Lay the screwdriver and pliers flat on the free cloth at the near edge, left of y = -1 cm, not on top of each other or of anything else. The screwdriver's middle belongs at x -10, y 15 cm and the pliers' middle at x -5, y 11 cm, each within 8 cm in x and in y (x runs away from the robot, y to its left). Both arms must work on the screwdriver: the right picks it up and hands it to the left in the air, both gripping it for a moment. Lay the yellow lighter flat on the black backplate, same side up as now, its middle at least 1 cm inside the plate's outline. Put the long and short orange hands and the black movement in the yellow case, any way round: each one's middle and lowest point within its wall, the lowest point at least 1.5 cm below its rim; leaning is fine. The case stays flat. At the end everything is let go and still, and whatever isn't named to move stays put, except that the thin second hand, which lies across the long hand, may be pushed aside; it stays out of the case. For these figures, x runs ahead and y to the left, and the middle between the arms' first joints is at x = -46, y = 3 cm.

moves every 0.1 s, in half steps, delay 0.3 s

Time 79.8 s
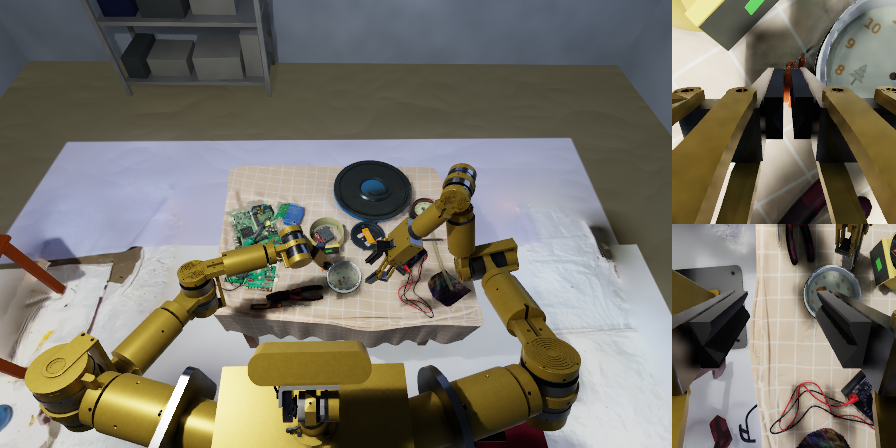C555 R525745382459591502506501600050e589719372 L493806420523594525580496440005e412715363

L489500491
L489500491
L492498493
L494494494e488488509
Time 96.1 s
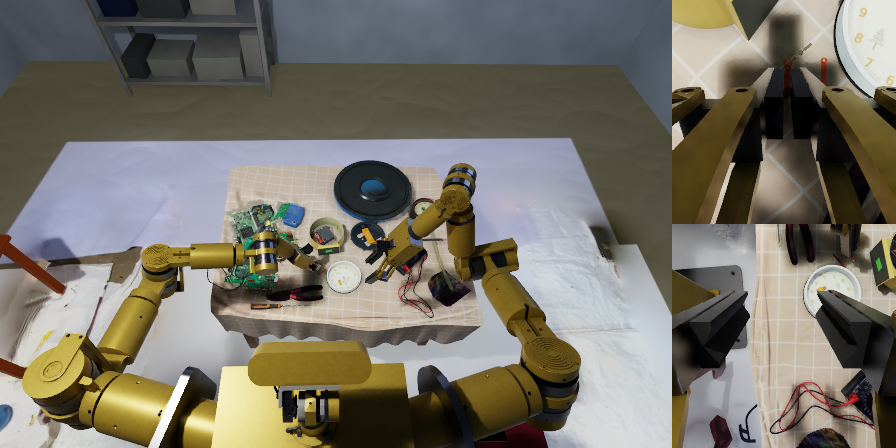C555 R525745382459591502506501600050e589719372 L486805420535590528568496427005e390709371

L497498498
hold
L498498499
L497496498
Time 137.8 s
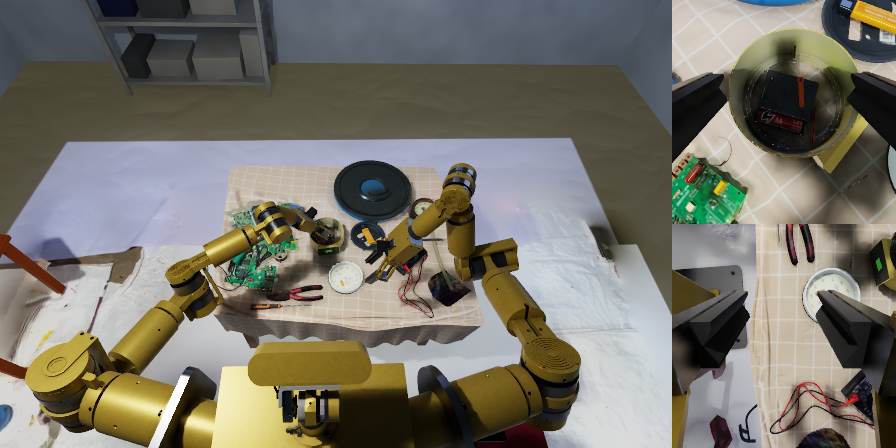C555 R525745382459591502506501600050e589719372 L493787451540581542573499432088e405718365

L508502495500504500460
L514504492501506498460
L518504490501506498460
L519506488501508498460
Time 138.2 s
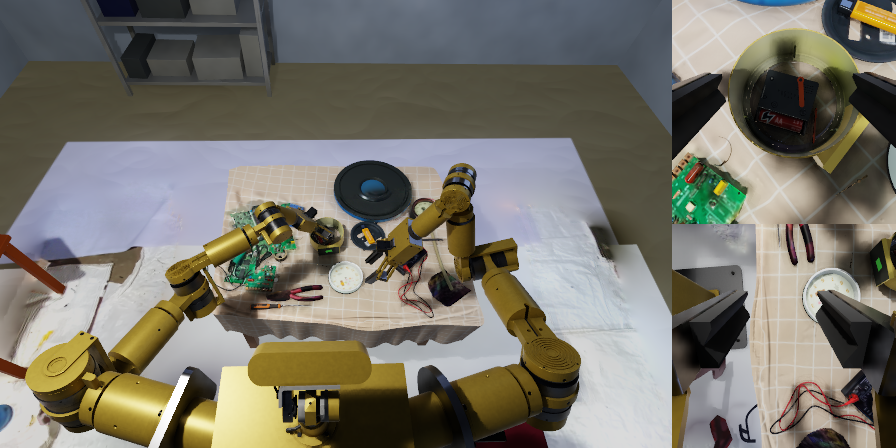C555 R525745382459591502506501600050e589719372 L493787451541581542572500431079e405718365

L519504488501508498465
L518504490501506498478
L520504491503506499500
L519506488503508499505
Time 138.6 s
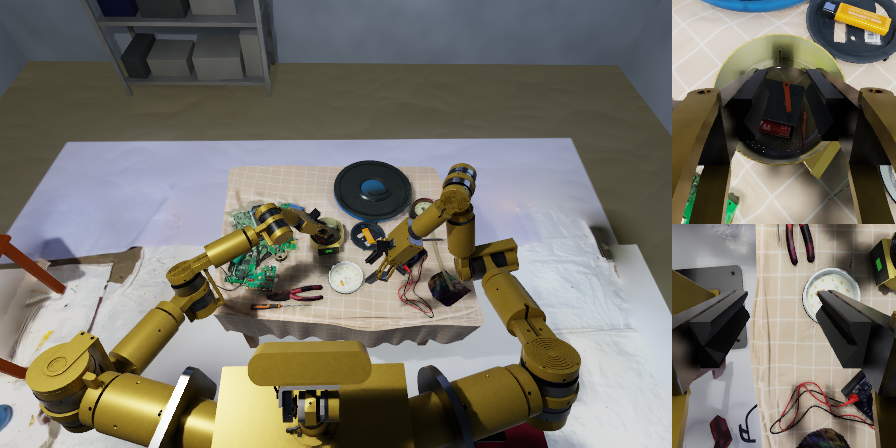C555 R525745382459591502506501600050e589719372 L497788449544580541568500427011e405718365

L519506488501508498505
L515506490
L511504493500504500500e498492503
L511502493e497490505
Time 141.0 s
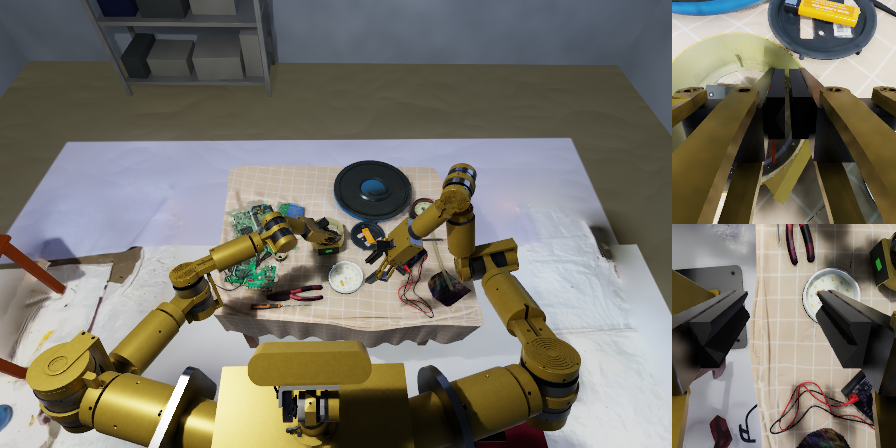C555 R525745382459591502506501600050e589719372 L505793445549578538561500421004e407719364

L500506500
L500506500
hold
Le494494506
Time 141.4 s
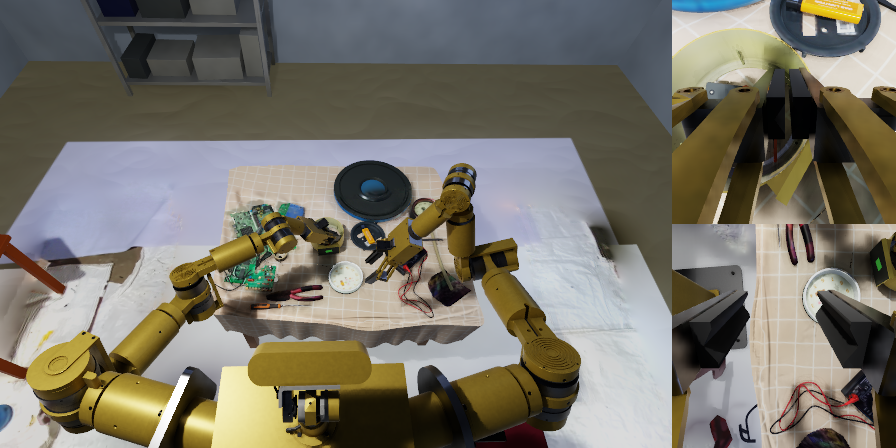C555 R525745382459591502506501600050e589719372 L505794445549578538561500421004e407719363

Le492494505
L496498502
hold
hold
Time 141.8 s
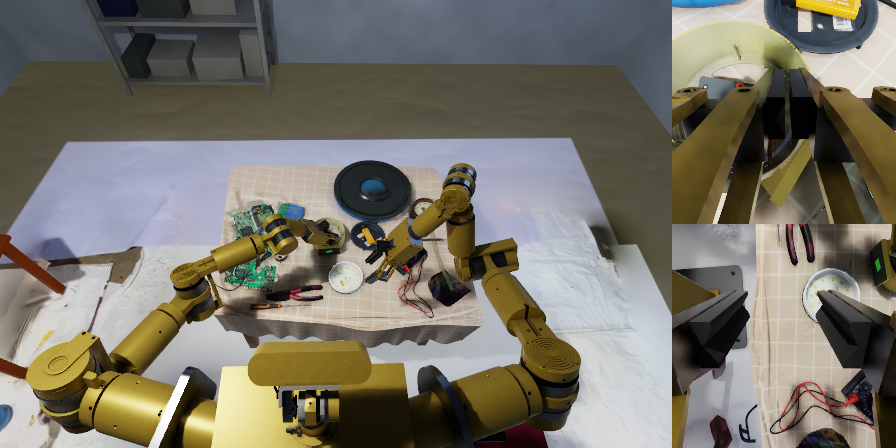C555 R525745382459591502506501600050e589719372 L505796444549578538561500421004e407719363

hold
hold
hold
hold
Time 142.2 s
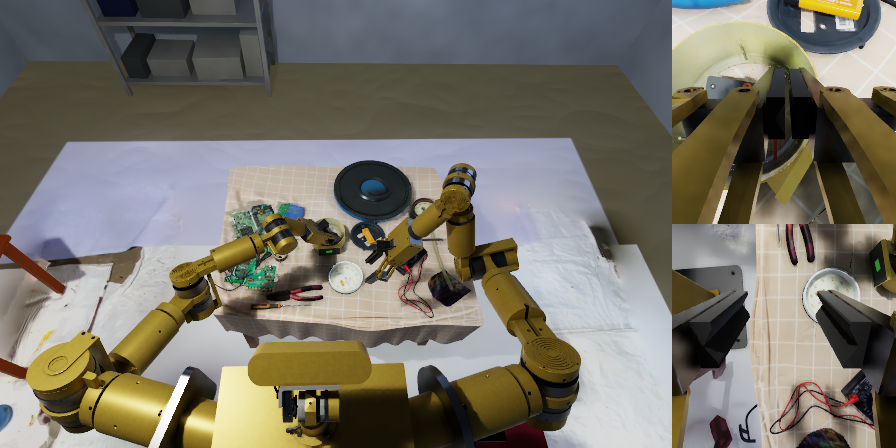C555 R525745382459591502506501600050e589719372 L505795444549578538561500421004e407719364

L500502500
L500504500
L500506500
L500506500
L500506500
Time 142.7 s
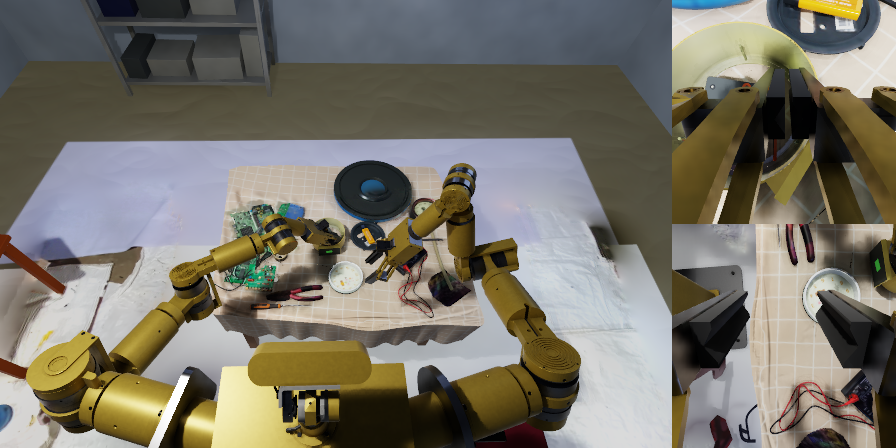C555 R525745382459591502506501600050e589719372 L505795445549578538561500421004e407719364

L501504498
L500506500
L500506500
L500506500498500499500
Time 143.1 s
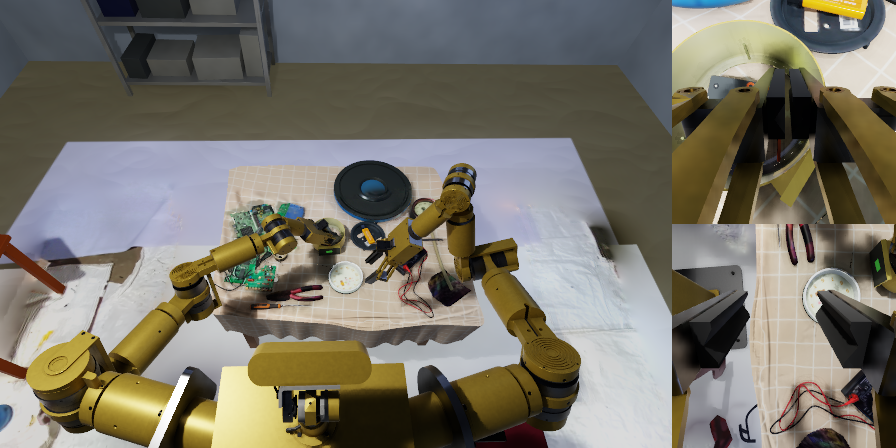C555 R525745382459591502506501600050e589719372 L504796445549578538562500421004e407719364

L501504498
L500504500
L501506498
L501506498
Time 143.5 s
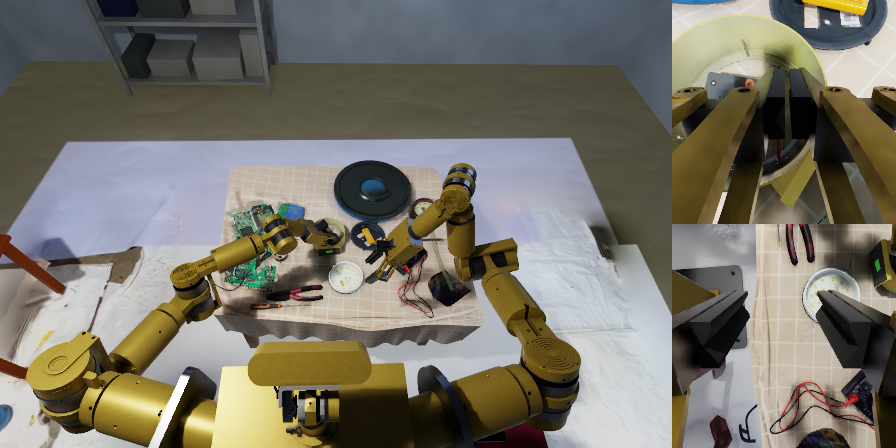C555 R525745382459591502506501600050e589719372 L504797445549578538561499421004e407719363

L500506500e495494504
L500506500e495494504
L498504503
hold
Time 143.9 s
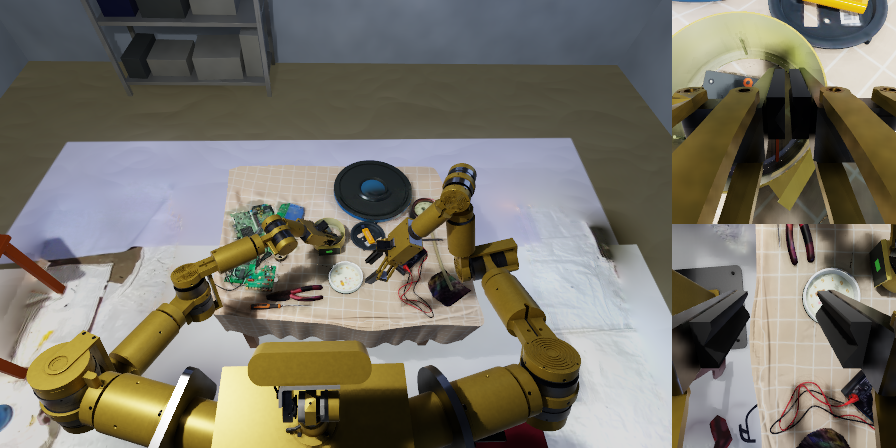C555 R525745382459591502506501600050e589719372 L506799444550578537561498421004e407719363

L500504500
L500504500
L500504500
L500504500
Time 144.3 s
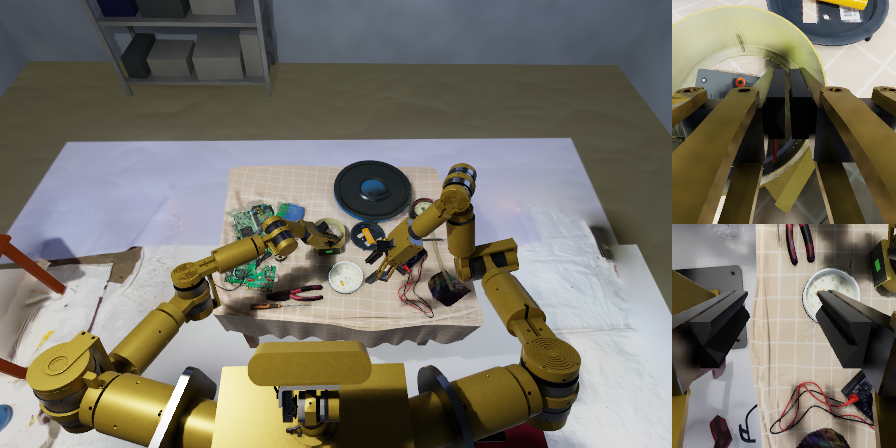C555 R525745382459591502506501600050e589719372 L505799445550578538561499421004e408719363

L500506500
L497506501
L497504501
L497504501500498500500
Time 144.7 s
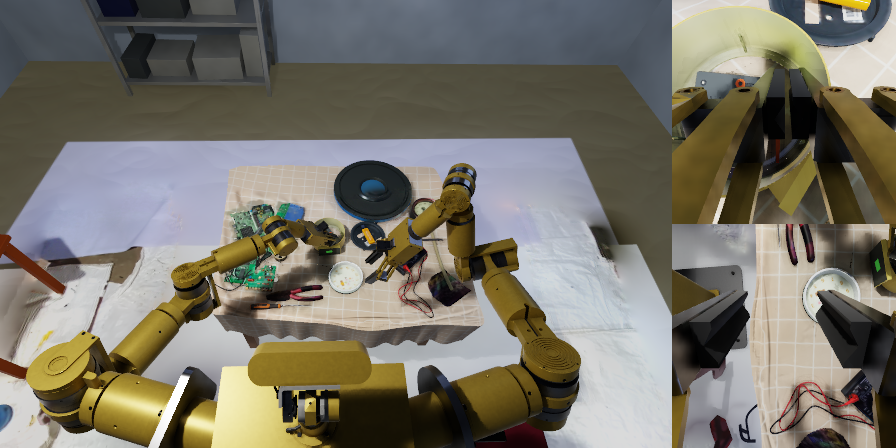C555 R525745382459591502506501600050e589719372 L505800445550578538561499421004e408719363

L496504502
L496504502499498502500
L496502502e505488503
L499502502499498502500
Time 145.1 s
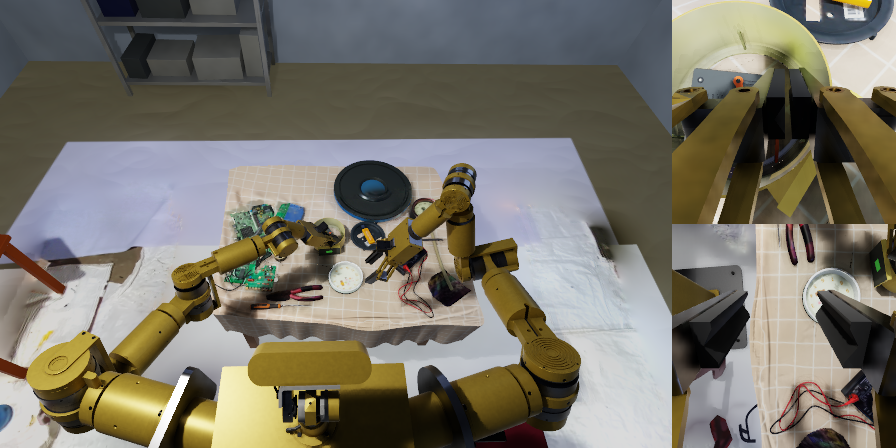C555 R525745382459591502506501600050e589719372 L505800445550578538562499421004e408719363

L495500504
L496500502
L496502502
L496502502
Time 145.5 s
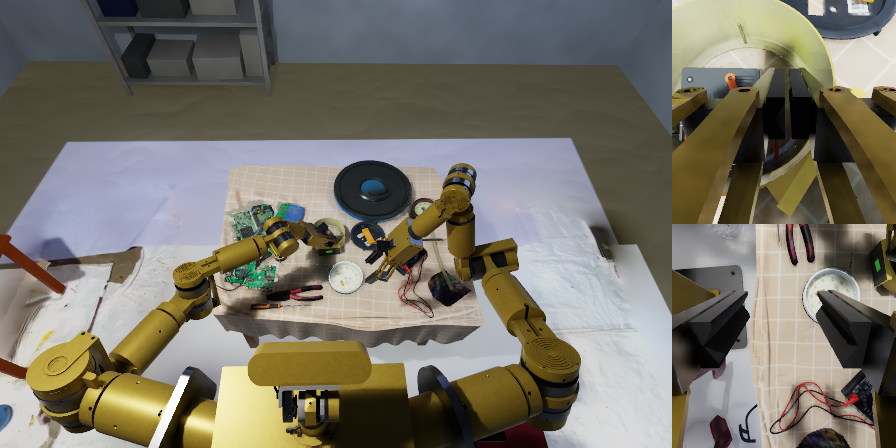C555 R525745382459591502506501600050e589719372 L503801446548579538563499423004e409718363

L497502501
L496502502
L496502502
L496500502
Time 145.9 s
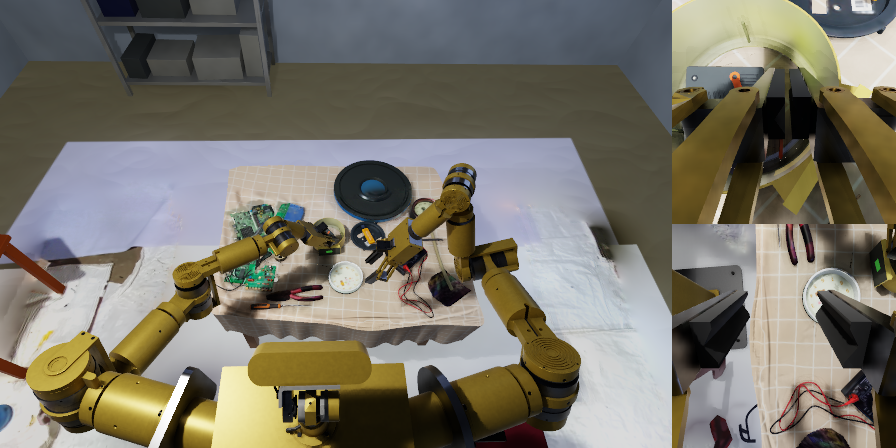C555 R525745382459591502506501600050e589719372 L503801446548579538563499422004e409718363

L495500501
L495502501
L496502500
L497502501
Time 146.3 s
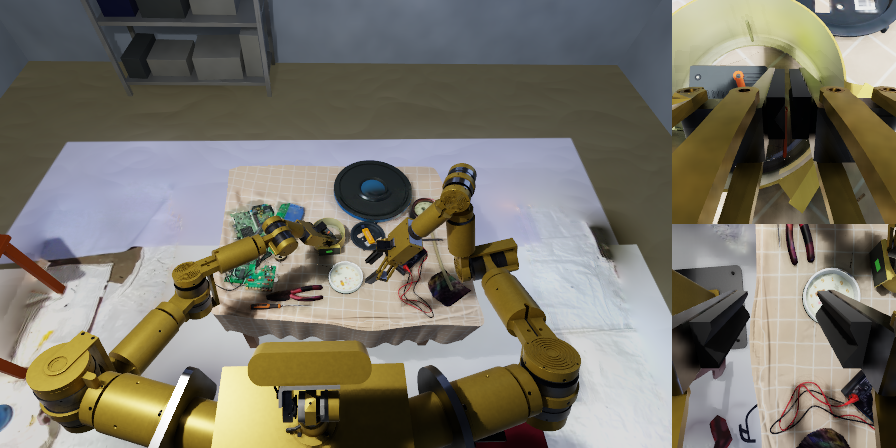C555 R525745382459591502506501600050e589719372 L502801446548579538563499422004e408718363

L497502501
L496502500
L495502501
L495502501
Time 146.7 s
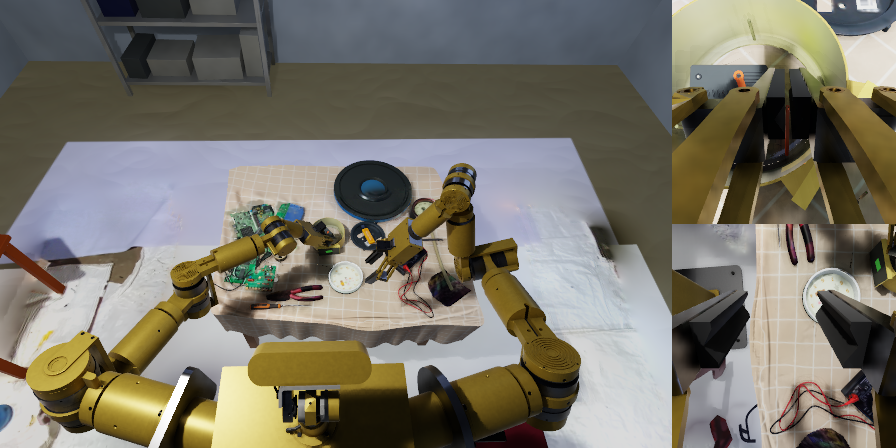C555 R525745382459591502506501600050e589719372 L502801446548579538563499422004e407718364

L496502500
hold
Le495492504
Le497492505
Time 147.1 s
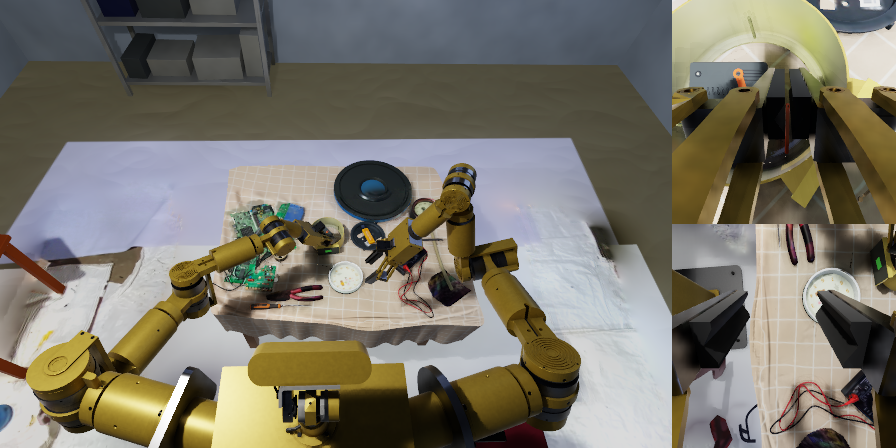C555 R525745382459591502506501600050e589719372 L501802446548579538563499422004e406718364

L498500503
hold
hold
hold
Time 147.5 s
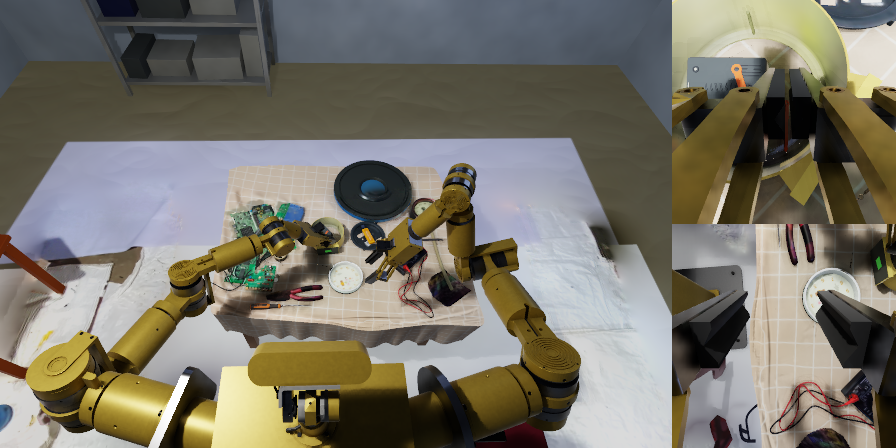C555 R525745382459591502506501600050e589719372 L500802447548579538563499422004e406718364

hold
hold
hold
L502498501
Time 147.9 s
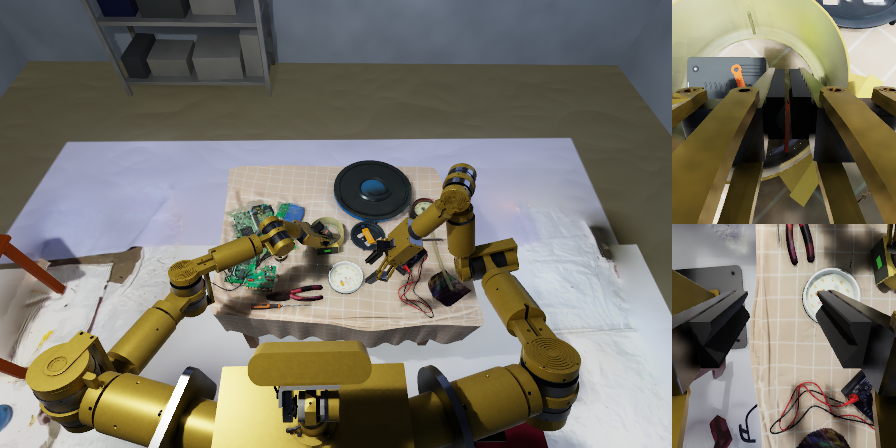C555 R525745382459591502506501600050e589719372 L500802447548579538563499422004e406718364

L501498503
L502498504500498500500
L502500504
L503500502
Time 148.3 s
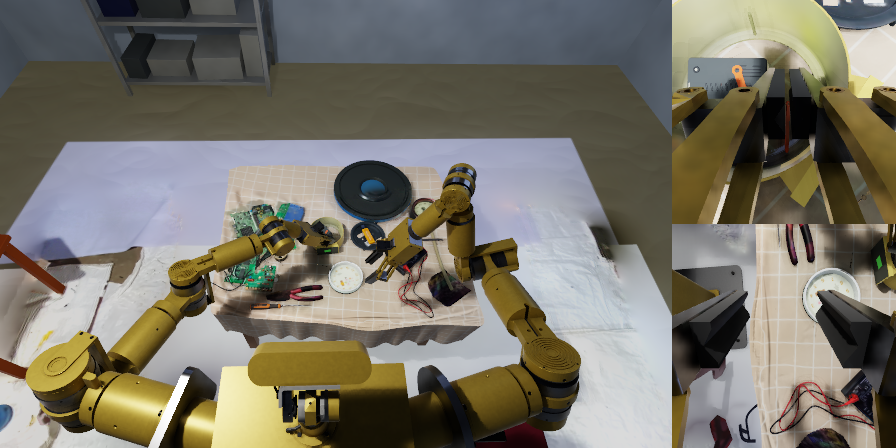C555 R525745382459591502506501600050e589719372 L500802447548579538563499423004e406717364

L505500503
L504500505
L503500502
L503498502
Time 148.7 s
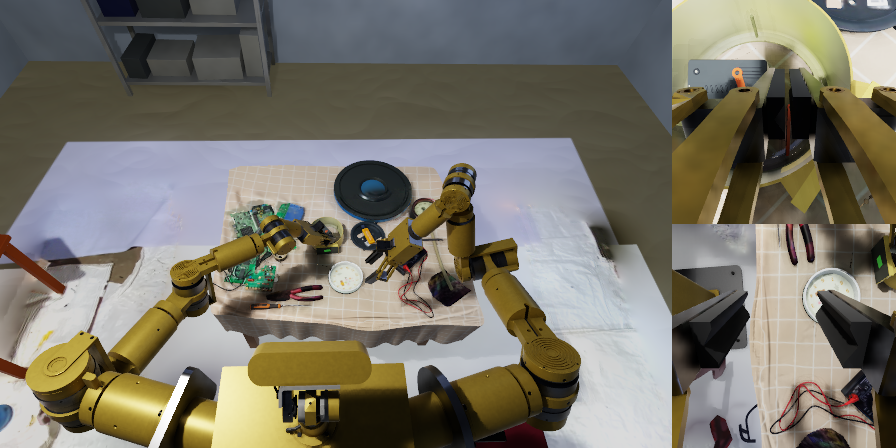C555 R525745382459591502506501600050e589719372 L501802448547579538564499423004e408717364

L502498504500498500500
L503500502
L504500498
L502500497
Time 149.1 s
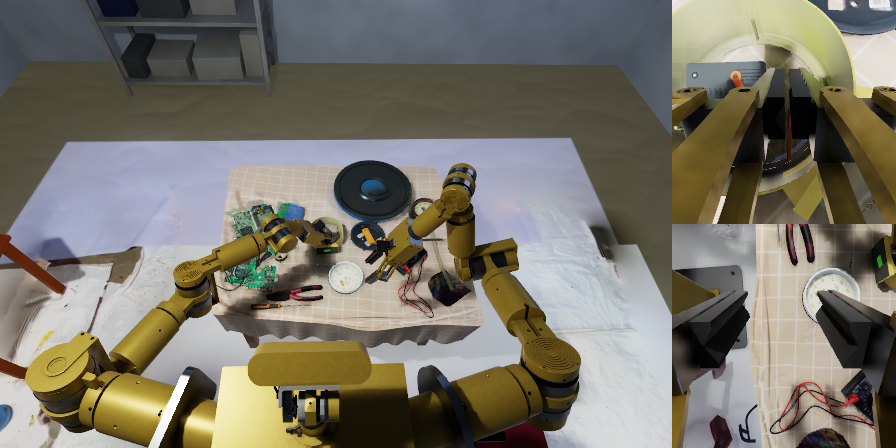C555 R525745382459591502506501600050e589719372 L501802448547579538565499424004e410717363

L500500496
L499500495500500500506
L497502498500500500506
L496502500
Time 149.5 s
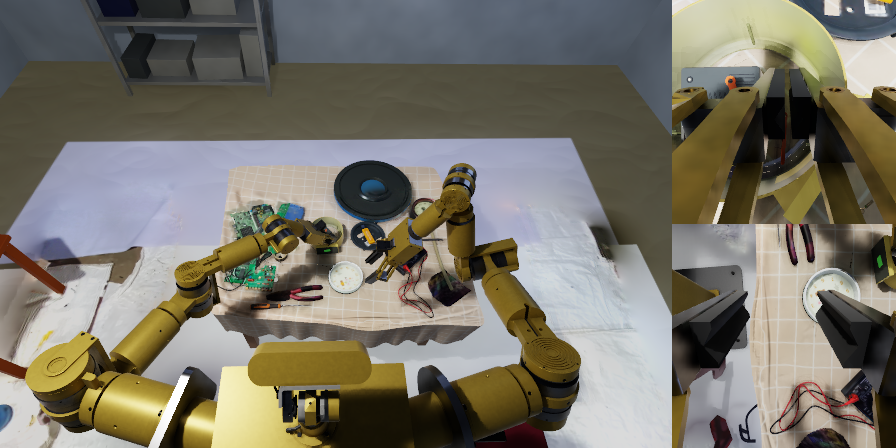C555 R525745382459591502506501600050e589719372 L502801448547579539565499424004e410717363

L495502497e489492507
L496502495e486492508
L493500500
L496500500
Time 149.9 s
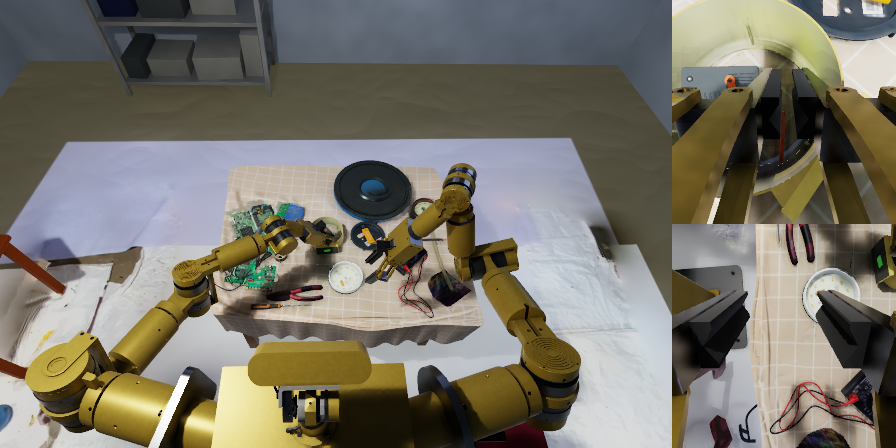C555 R525745382459591502506501600050e589719372 L502802447548579538565498424008e408717364

L497500498
L497502498
hold
hold
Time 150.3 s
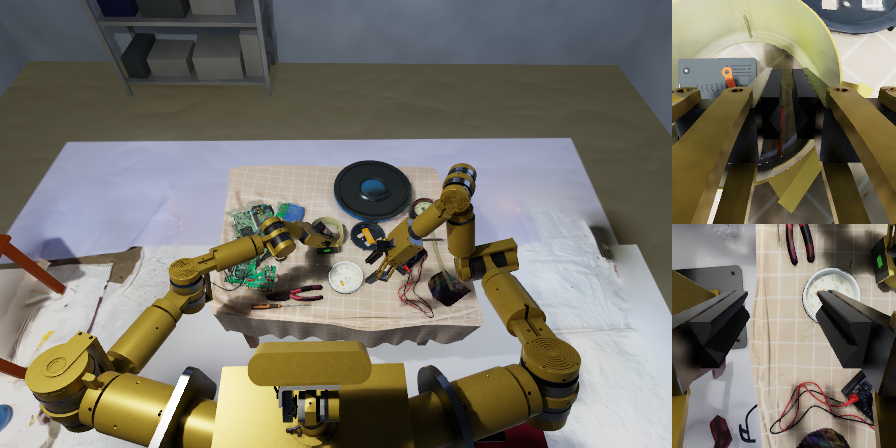C555 R525745382459591502506501600050e589719372 L501802446547579539565498424008e406716365

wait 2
L497500498499500502500
L495502497498502503500
L497500498
L497500501498500503500
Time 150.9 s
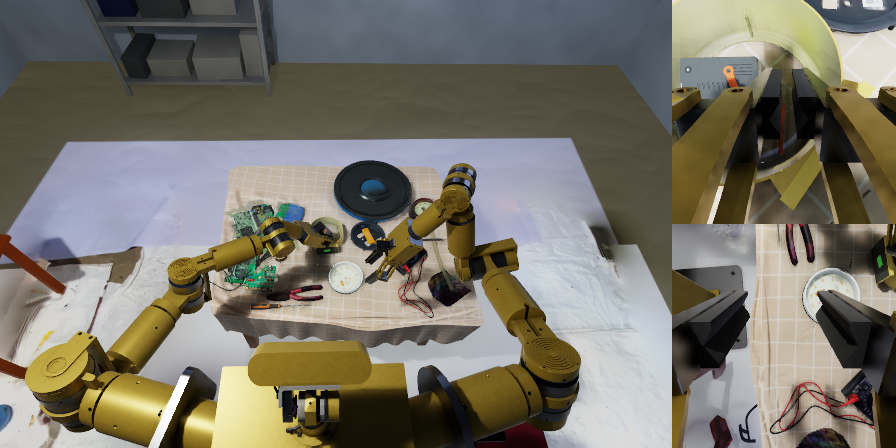C555 R525745382459591502506501600050e589719372 L500802446547580538565499424008e406716365

L496500500497500505500
L501498498
L499500497498500503500
L497502498
